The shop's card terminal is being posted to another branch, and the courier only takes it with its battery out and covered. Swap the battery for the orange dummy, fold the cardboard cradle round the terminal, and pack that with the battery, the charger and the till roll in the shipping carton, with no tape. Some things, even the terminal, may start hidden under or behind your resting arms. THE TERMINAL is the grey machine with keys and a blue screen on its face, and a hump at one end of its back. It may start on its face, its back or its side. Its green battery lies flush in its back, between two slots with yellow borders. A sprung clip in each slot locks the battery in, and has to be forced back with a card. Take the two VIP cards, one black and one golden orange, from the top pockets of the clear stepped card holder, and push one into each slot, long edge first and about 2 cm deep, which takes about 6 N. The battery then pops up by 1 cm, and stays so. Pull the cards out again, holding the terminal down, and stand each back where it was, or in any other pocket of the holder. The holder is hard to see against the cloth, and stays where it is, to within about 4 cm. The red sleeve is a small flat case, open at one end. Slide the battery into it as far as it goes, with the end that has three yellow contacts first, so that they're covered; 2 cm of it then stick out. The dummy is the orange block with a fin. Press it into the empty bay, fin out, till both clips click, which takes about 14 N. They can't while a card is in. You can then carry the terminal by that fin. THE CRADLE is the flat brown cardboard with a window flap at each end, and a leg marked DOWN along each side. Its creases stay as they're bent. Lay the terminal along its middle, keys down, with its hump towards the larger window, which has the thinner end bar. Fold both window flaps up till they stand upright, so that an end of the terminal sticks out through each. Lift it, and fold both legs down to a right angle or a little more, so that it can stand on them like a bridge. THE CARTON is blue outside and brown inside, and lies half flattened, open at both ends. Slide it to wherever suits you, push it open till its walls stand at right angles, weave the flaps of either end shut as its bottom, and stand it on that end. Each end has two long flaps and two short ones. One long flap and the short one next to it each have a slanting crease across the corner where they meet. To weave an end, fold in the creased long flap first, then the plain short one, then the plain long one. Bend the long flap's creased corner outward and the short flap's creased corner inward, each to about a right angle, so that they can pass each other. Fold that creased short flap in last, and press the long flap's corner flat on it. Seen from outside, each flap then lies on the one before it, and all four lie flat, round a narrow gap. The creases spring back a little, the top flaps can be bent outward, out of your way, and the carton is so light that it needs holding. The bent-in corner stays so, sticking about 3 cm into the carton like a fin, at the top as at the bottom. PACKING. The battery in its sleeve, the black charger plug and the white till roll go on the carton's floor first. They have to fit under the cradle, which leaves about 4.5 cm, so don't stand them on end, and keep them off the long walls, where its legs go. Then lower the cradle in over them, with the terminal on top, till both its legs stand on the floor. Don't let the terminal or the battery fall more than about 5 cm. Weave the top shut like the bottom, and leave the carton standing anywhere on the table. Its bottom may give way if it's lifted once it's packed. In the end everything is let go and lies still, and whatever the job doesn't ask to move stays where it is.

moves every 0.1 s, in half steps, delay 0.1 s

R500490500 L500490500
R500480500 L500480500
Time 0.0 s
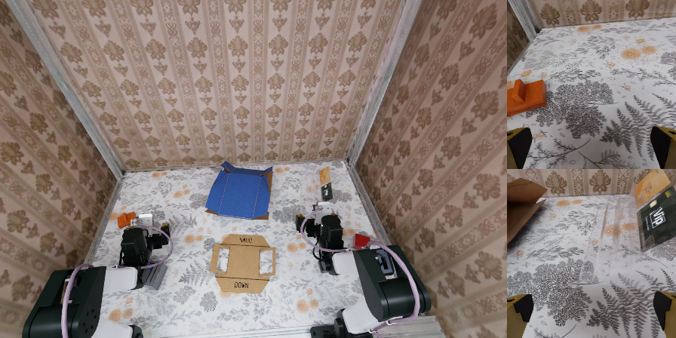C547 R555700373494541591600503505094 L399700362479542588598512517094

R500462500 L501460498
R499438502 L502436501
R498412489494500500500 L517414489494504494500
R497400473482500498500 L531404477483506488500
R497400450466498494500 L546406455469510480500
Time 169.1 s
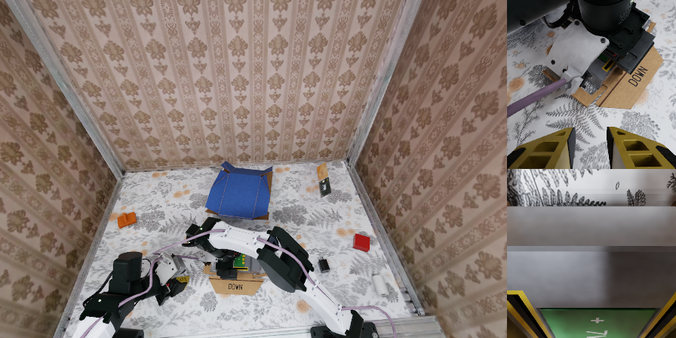C547 R481715334528595510504488599082 L444693315564561546559500419025

R492508497504504506490
R492506499504504506490
R493506502504504506490
R493504502504506506490
R493504502504506506490
R493504502504506506490
R493504502504506506490
R493504502504506506490
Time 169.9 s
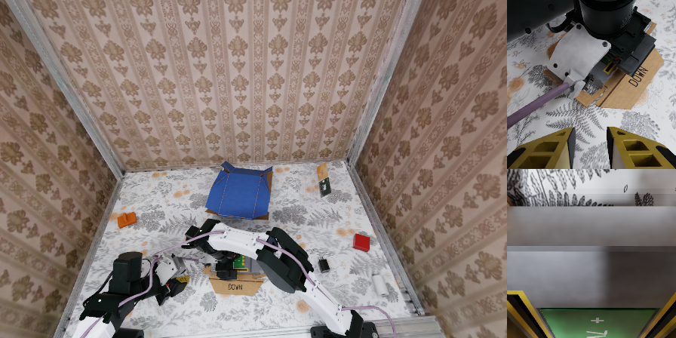C547 R481716333528595511503488599082 L444693315564561546559500419025

R493504502502504505490
R494502504502502505490
R494498504
R494498504
R494496504
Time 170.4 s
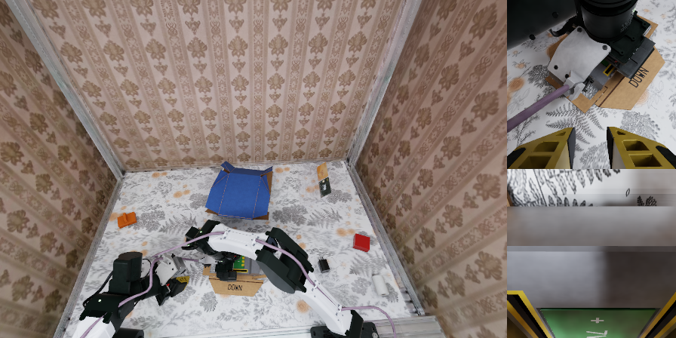C547 R481717333528595511505487599082 L444693315564561546559500419025

R494496504
R494496504
R494496504
R494496504
R495496502
R497496503
R497496503
R497496501
R497496501
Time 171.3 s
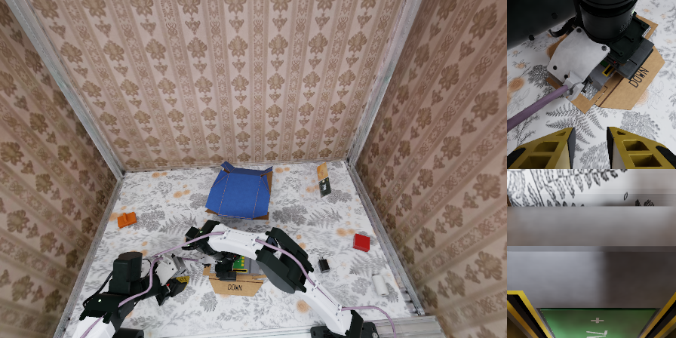C547 R481717333527596511505487599082 L444693315564561546559500419025

R497496501
R499496502
R499496502
R499496502
R499496502
R497496501
R497496501
R499496502
R497496501
R497496501
R499496502
R497496501
R497496501
R497496501
R499496502
R497496501
R497496501
R497496501
R499496502
R499496502
R497496501
R497496501
R499496502
R499496502
R499496502
R497496501
R499496502
R499496502
R497496501
R499496502497502501490
R499498502495502502490
R497498501493502502490
R496500501489500502490
R496500501487500502490
R496502501484500503490
R500504500483500500490
R504510495480500497490
R505512493478498496490
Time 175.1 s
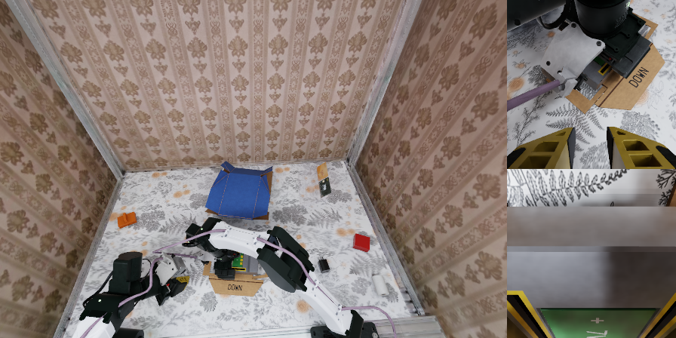C547 R479716334523597510507488599082 L444693315564561546559500419025

R508516490477498494490
R515516488476498491490
R515516486477498492490
R515514486480498491490
R515512486482498491490
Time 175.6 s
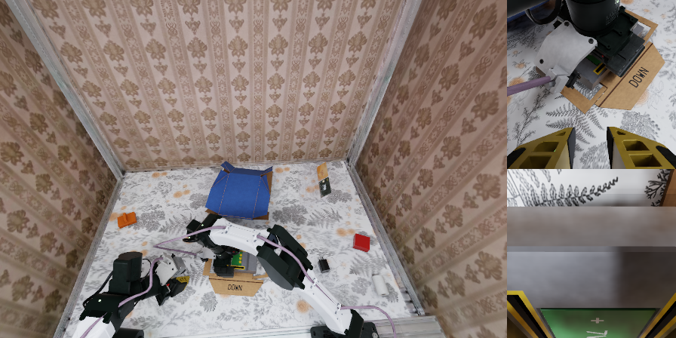C547 R478717336522597507508492599082 L444693315564561546559500419025

R515512488482498491490
R514512490482498491490
R514512490484498492490
R515512488484498492490
R514512486484498492490
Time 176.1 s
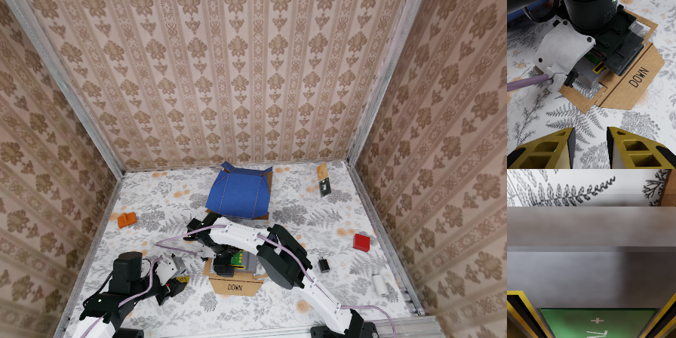C547 R478717336522597505508493599082 L444693315564561546559500419025

R514512486484498492490
R514512486484498490490
R515512486484498490490
R515512488484498490490
R513512488484498492490
R513512488484498492490
R515512488484498492490
R515512488486498493490
R515512488486498493490
R513512488486498493490
R513512488486498491490
R513512488486498493490
R513512488486498493490
R513512488486498491490
R513512488486498491490
R513512488486498493490
R513512488486498493490
R514512486486498493490
R515512488486498493490
R515512488486498491490
R513512488486498493490
R515512488486498493490
R513512488486498493490
R513512488486498493490
R513512488486498493490
R513512488486498493490
R515512488486498491490
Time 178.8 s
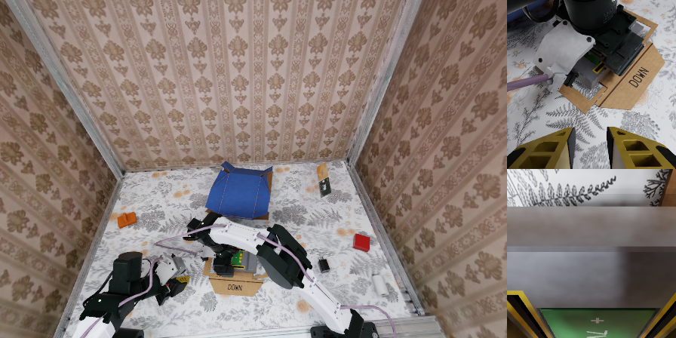C547 R478717336522597504508494599082 L444693315564561546559500419025

R513510488486498491490
R512510489487498493490
R512508489489498494490
R510508491491500495490
R510508491491500495490
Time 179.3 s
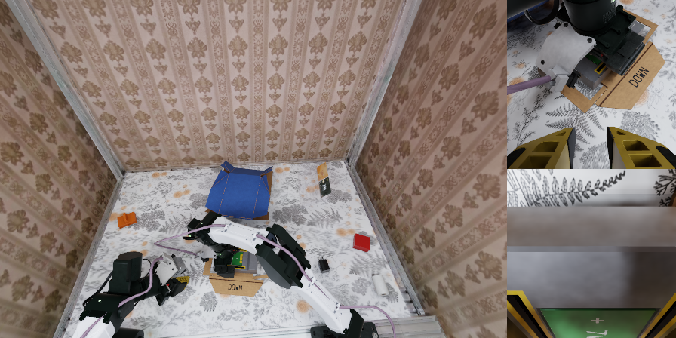C547 R479717335524597502507496600082 L444693315564561546559500419025

R510508491491500495490
R510508491491500495490
R509508493493500495490
R509508493493500495490
R507508492492500497490
R506508494492500497490
R506508494492500497490
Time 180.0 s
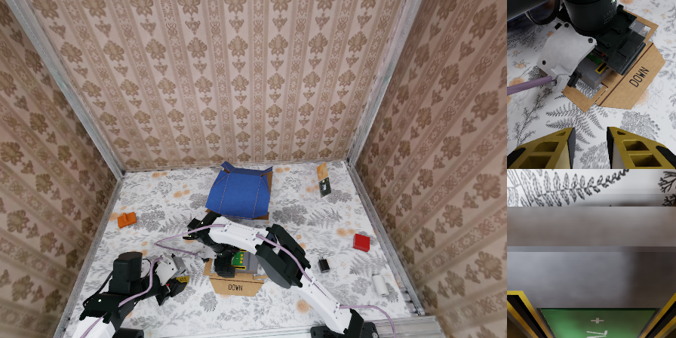C547 R479717335524597502506497600082 L444693315564561546559500419025

R506506494494502498490
R506506494495502496490
R505506493495500496490
R506506494495500496490
R505506493494502498490
R505506493
R505506493
R505506493
R505506493
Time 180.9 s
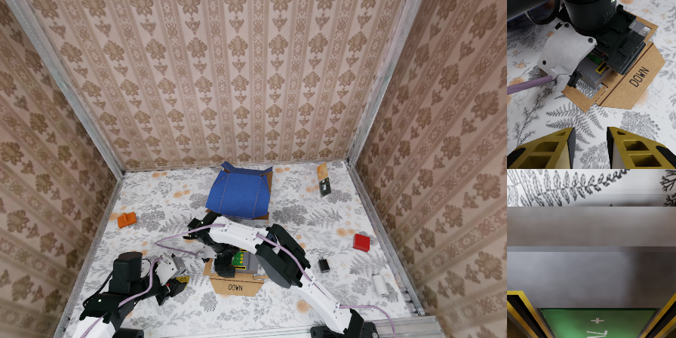C547 R479717335524597501506497600082 L444693315564561546559500419025

R505506493
R505506493
R502504494
hold
hold
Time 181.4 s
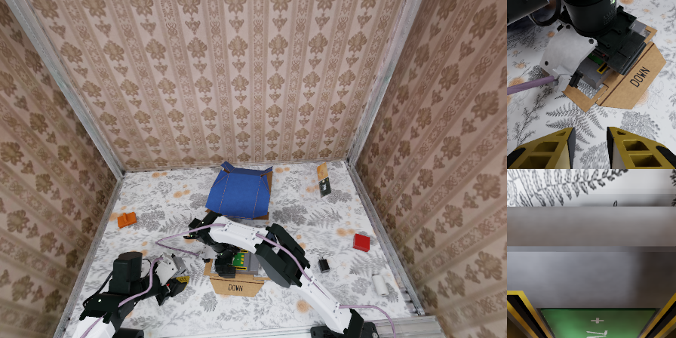C547 R480718335525597499507499600082 L444693315564561546559500419025

hold
R501500498
R501500496
R503500497500502500490
R504502495
R506502496500504500490
R506502494
R506502494
R506500496
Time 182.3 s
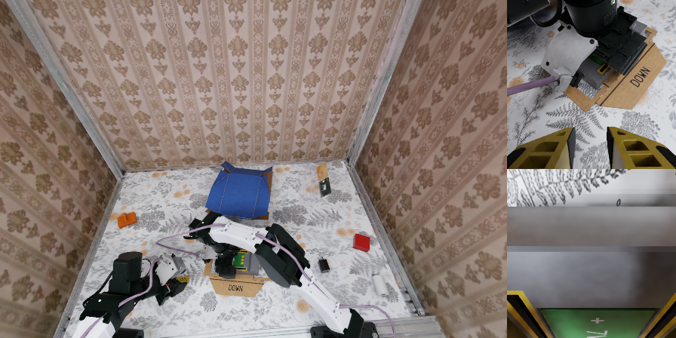C547 R480718334525597498507500600082 L444693315564561546559500419025

R503498497
hold
R503498499
hold
hold
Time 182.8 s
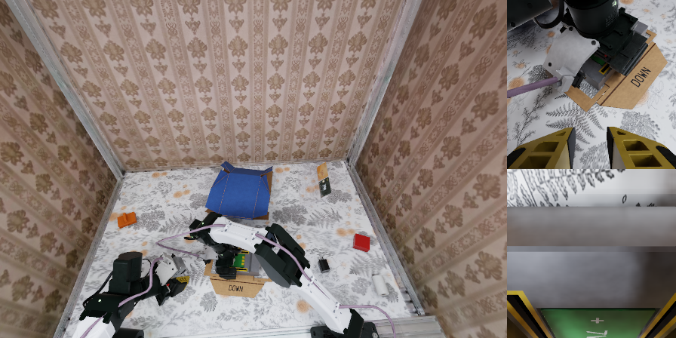C547 R481719334526597498508501600082 L444693315564561546559500419025

hold
hold
hold
hold
R500496500
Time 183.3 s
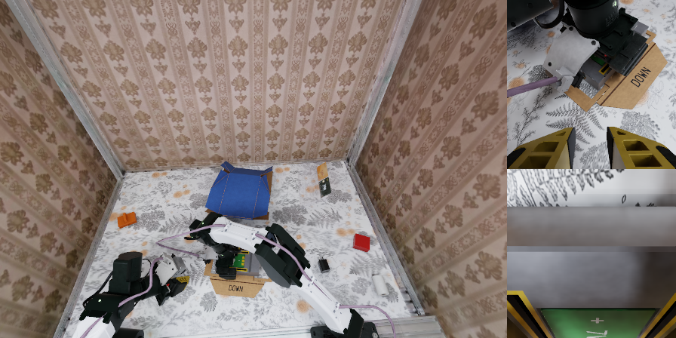C547 R481719334526597498508500600082 L444693315564561546559500419025

R500496500
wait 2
R499496502
R499496502
R499496502
hold
R499496502
R499496502
R499496502
R499496502
R499496502
R499496502
R497496501
R497496501
R499496502
R497496501
hold
R499496502
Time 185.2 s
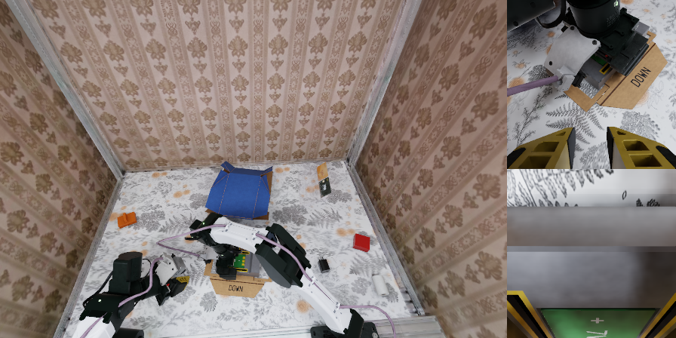C547 R481719334525597498509500600082 L444693315564561546559500419025

R497496501
R497496501
R497496501
R497496501
hold
R499496502
R499496502
hold
R499496502
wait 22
R498500499
R498500499500502500490
R499500497
R499502497
hold
R498504499
R498506499
R498506499
R498506499
R498506499
R498506499
R498506499
R498506499
R498506499
R498506499
R498506499
R499506497
R501506498
R501504498
R501504498
R501504498
R501504498
R501504498
R501504496
R501504498
R501504498
R503504499
R501502498
hold
R501500496
hold
hold
R503498499
hold
hold
hold
hold
hold
hold
hold
hold
hold
hold
hold
hold
hold
R501498498
hold
R499498497
